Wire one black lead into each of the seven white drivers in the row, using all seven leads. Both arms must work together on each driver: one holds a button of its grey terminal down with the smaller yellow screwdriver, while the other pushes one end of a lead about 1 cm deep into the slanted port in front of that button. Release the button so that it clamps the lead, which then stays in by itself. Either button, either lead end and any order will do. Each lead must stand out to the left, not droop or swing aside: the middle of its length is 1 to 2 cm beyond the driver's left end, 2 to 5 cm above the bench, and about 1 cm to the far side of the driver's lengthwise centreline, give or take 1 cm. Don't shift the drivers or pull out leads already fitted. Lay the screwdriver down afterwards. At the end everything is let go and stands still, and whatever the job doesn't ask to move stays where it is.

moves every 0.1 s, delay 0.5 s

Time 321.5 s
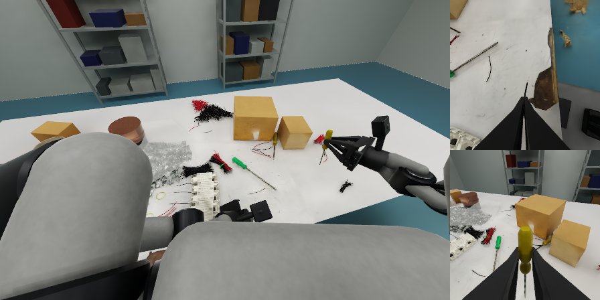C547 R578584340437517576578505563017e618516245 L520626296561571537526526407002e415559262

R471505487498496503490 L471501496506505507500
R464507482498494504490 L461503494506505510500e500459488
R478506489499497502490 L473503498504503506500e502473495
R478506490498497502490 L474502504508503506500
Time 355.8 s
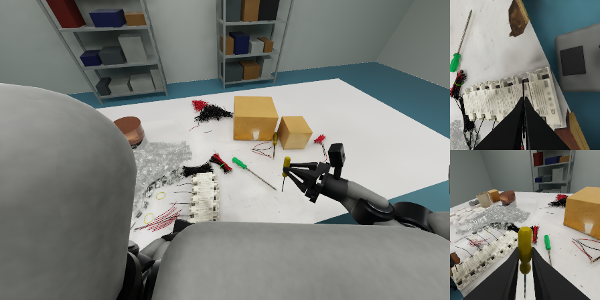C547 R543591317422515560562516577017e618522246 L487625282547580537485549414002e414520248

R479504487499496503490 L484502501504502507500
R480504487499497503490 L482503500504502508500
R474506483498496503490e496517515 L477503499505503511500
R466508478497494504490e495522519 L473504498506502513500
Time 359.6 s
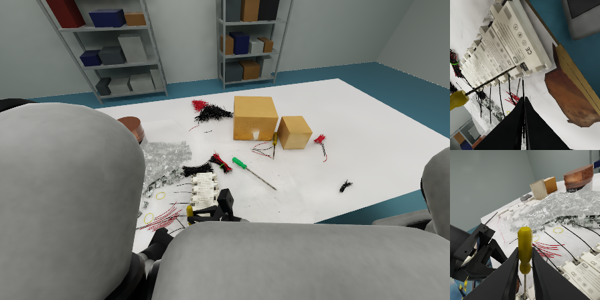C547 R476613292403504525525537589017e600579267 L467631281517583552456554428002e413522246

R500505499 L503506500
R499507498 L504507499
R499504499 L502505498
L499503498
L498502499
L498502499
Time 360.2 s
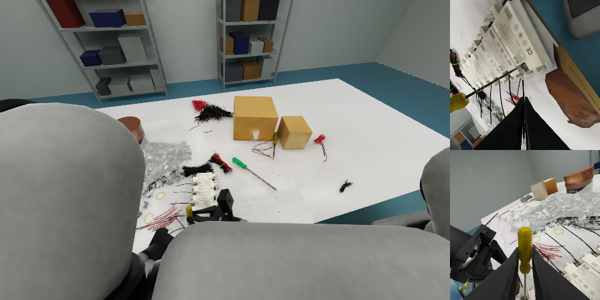C547 R476613292403503526525537589017e600580267 L467631282517583553456554428002e413523247

L498502499
L498502499
L498502499
hold
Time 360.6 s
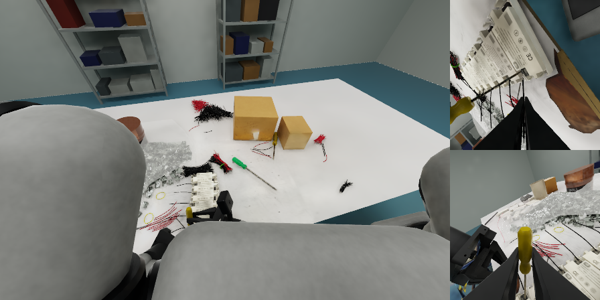C547 R476615292403503525525537589017e600580267 L468633282517583553456554428002e413525248

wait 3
L501502500
R500502501 L502503500
R500505500 L502503499
R500507500 L501503499
R500507499 L501502499
R500505499
R501505499
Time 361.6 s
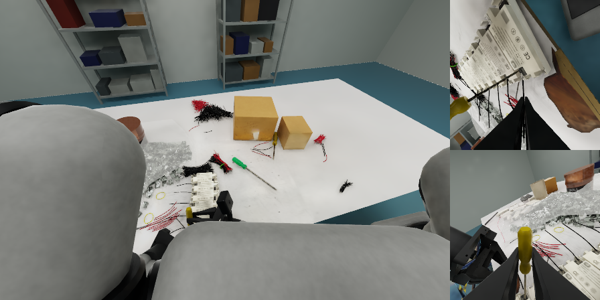C547 R476614292403503525525537589017e600580267 L468633281517583552456554428002e413525248

R501505499
R501505499
R501505499
R501504499
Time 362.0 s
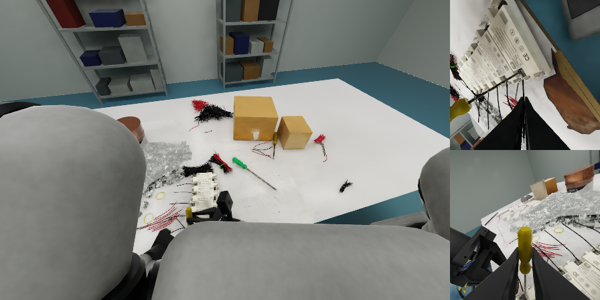C547 R475615292403502525524537590017e599581267 L468633281517583552456554428002e413526249

R501504500
R501503500
R500503499
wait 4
R501503499 L502501501
R502505498 L504502501
R501504499 L504502500
R501503499 L502502499
R501503499
R501503499
R501503500
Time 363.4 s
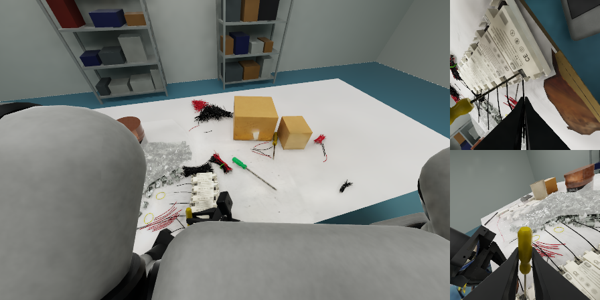C547 R475616292403502525525537590017e599581266 L469634282517583553456554428002e412526249

R501503500
R501503500
R501503500
R501502500
R501502500
R501502500
R501502500
R501502500
R500502501 L501502500
R500502500 L502503500
R500502500 L503504500
R500502500 L504505500
R500502500 L502504500
L500503500
L498502501
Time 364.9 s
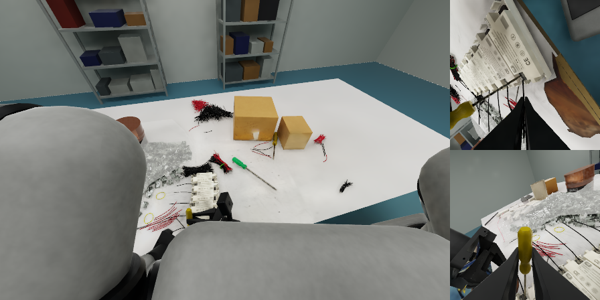C547 R475616292403502525524537590017e599581266 L469634281517583553456554428002e412528250

L498502501
L498502501
L498502501
L498502501
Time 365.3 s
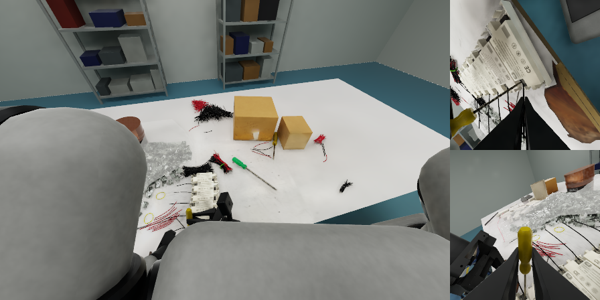C547 R475616292403502525524537590017e599581266 L471635281518583552456554428002e412530251

L499502501
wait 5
L499501499503497496500
L499502498506494493500
L500502497504496495500
L501501497
hold
hold
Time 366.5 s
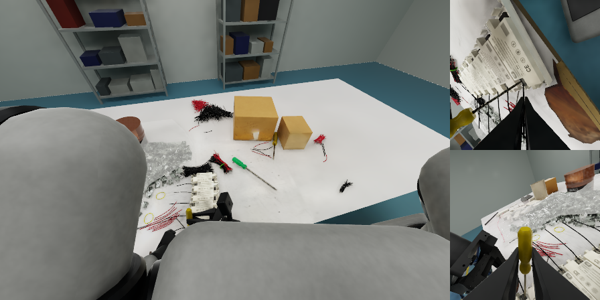C547 R475616292403502525524537590016e599581266 L471635282518583554458556428002e412531251

hold
hold
R499499500
R498498501
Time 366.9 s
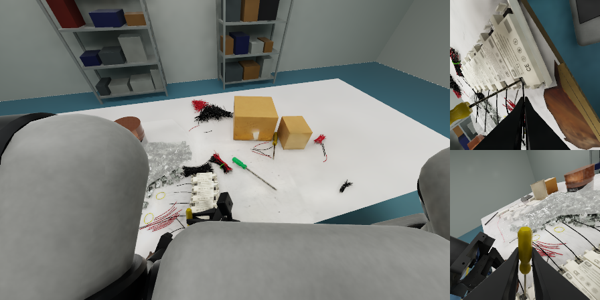C547 R475616292403502525524537590016e599581266 L470635281519580557463560429002e412532252

R497495502
R497494502
R496492502
R495490503
R496487503 L500501501500500500514
R497484502 L500501501500500500508
R497480502501500503490 L500498498
R498477502501500503490e504499497 L501495497
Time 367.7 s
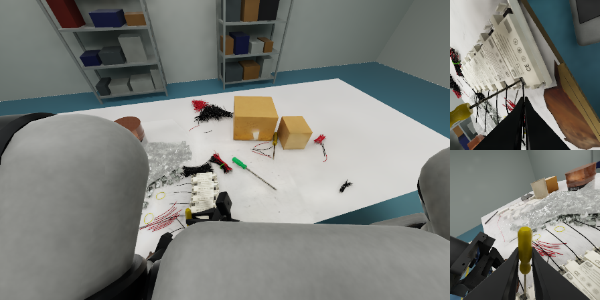C547 R475616292403503525524537590016e599581267 L470635281519580557463560429002e412532252

R497473503501500504490e504499497 L502490496
R497473504501501504490 L502488496
R497478502501500504490 L500487500
R497481502501501504490 L500489503
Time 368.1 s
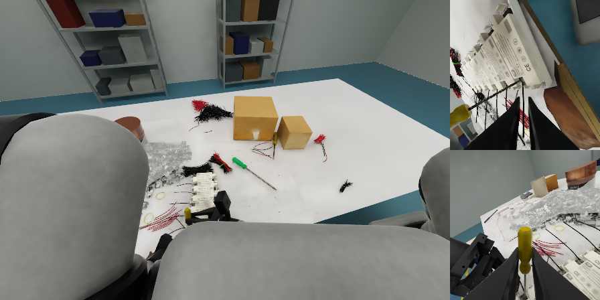C547 R475615292403506524525537590017e599581267 L470635281519580557463560429010e412532251

R497484502501501503490 L501490504
R497483501501500503490 L501492502
R497483502502500504490 L500492502
R497483502501501504490e501504495 L500492502
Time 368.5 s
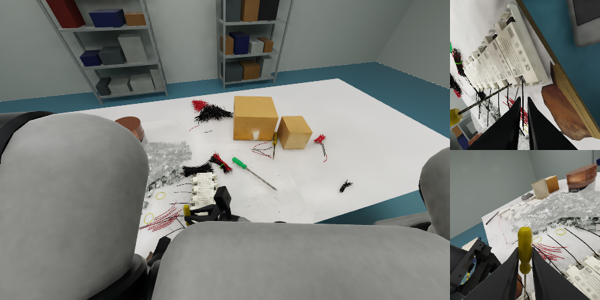C547 R475610292403505524524537590017e601579266 L471631278519580557464560428009e412529249

R497484502501501504490e501504494 L500493502
R497485501501500504490 L501496502
R497488501501500504490 L501498502
R497486502501500504490 L501499502
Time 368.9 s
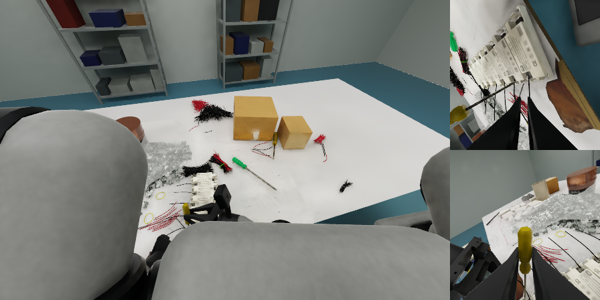C547 R475608292403506524525537590017e601579266 L471628279519580557464560429009e413525247

R497486502501500504490
R496486502501500504490
R497491501501500503490
R499494501
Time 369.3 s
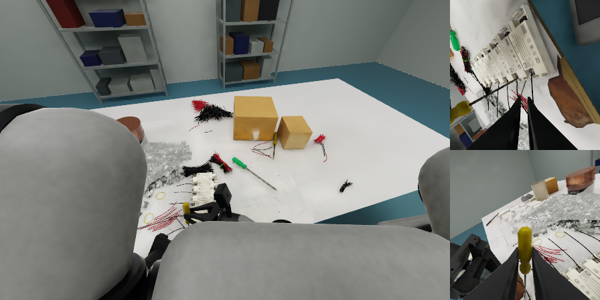C547 R475608292403507525525537589017e602579265 L471626279519580557464560429009e413522245

R499496501
R499498501
hold
hold
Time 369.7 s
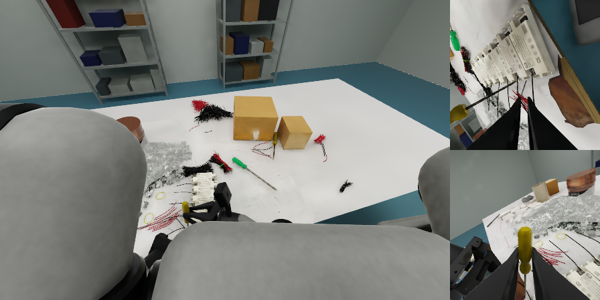C547 R475606292403505525525537589017e602579265 L471626279519580557463560429009e413522245

hold
R505500500500500498490 L499495498
R511500501499500495490 L498488496
R525502502497500488490 L491483500497498497540
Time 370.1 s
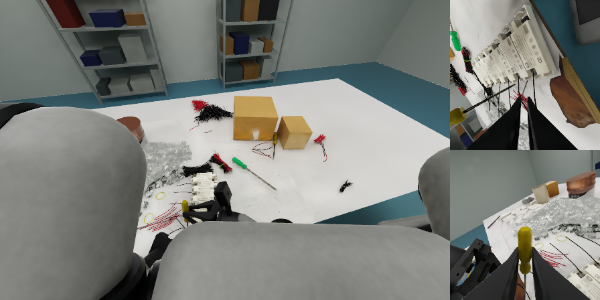C547 R475605292403504525524537590017e603577265 L471626279519580557463560429009e414520244

R536506502495500483490 L485481504494496495540
R526505503498500488490 L484488505496496498533
R526507504498500487490 L483496509494495497514
R532506501495500484490 L485500513489495492505
R529503504497501487490 L486498512492496495500
R529507505497501485490e508460501 L485499511491495494500
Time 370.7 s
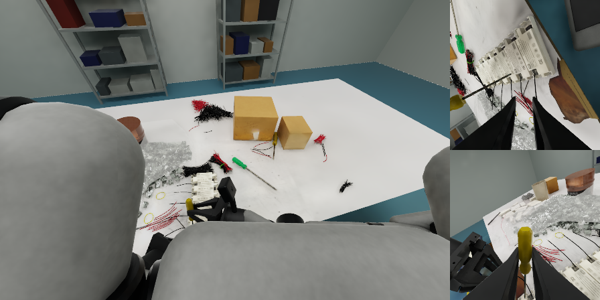C547 R480602292403512523526537589017e606572266 L471621277523581554466558426031e417512238

R532510504495500481490e506455501 L484500513487493490500
R531512516498500479490 L478499520487493490500e498503494
R523517520497501479490 L477501515485493490500e496507496
R517520519496501480490 L480498521487494490500
